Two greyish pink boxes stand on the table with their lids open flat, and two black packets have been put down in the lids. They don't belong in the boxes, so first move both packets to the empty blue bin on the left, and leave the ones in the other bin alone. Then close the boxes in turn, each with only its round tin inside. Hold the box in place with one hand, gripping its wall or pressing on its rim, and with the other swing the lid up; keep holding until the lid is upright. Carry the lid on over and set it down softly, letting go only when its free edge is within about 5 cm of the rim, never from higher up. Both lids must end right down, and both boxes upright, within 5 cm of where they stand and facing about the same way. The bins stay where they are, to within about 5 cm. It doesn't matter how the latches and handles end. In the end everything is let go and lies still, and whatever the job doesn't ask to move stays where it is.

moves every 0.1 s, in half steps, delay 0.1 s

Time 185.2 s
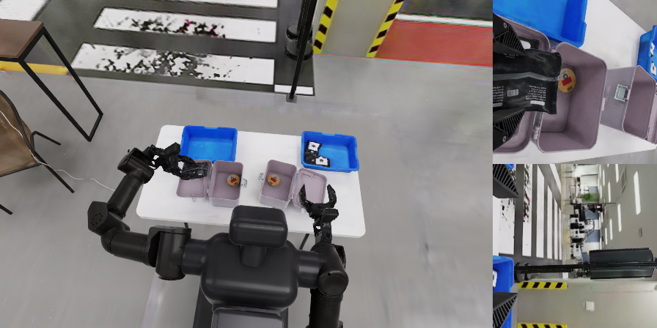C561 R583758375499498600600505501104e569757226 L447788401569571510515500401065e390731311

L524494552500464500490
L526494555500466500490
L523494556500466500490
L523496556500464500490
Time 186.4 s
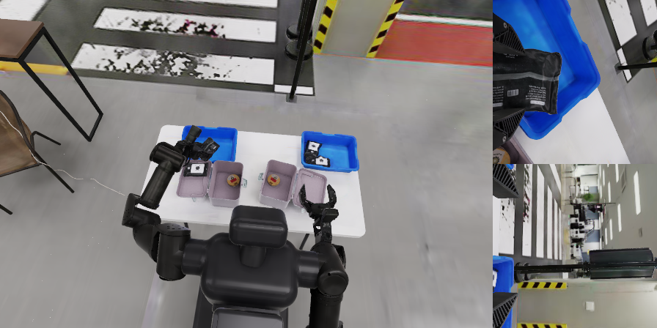C561 R583758375499498600600505501104e569757226 L459792435539573556582500443065e412747325

L520516552500464500490
L518520550498464500490
L519524548498462498490
L517530545498462498490
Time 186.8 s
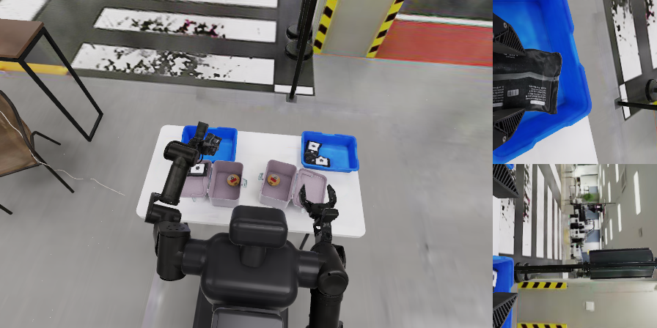C561 R583758375499498600600505501104e569757226 L462796446521574564595501468065e430753330

L516536541498464498490
L514538539498472500490
L513544534498478500490
L509548530500488500490e513484518
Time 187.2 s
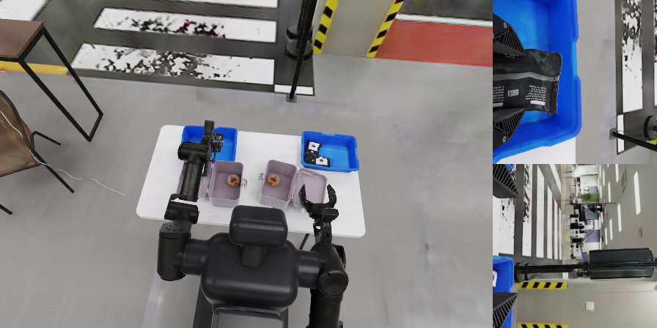C561 R583758375499498600600505501104e569757226 L465803455506574567600501491065e446754335

L511552522e495482517
L495556515
L500554512
L501536506
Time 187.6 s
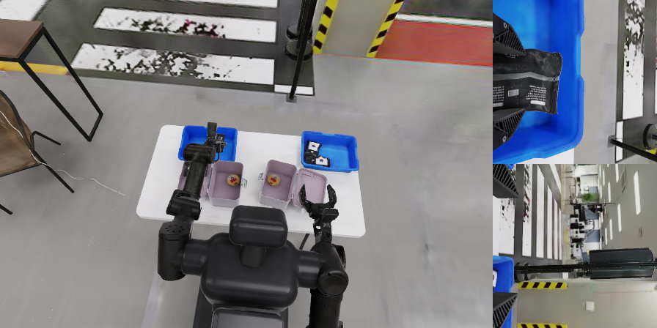C561 R583758375499498600600505501104e569757226 L467814459504574567600500494065e448751338

L504528503
L501526504e492488509
L502530500e490488511
L490522500
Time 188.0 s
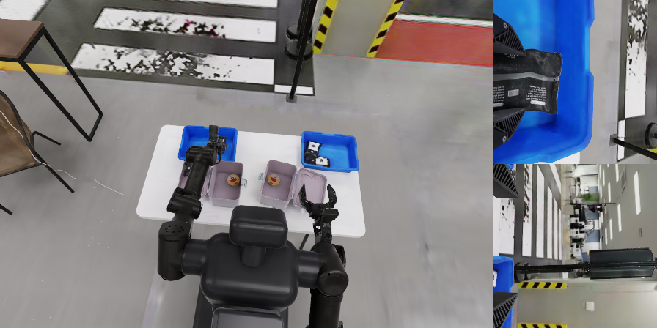C561 R583758375499498600600505501104e569757226 L468820460505574567600499494065e449750339

L496514501
L500512502
L502514502
L502514502
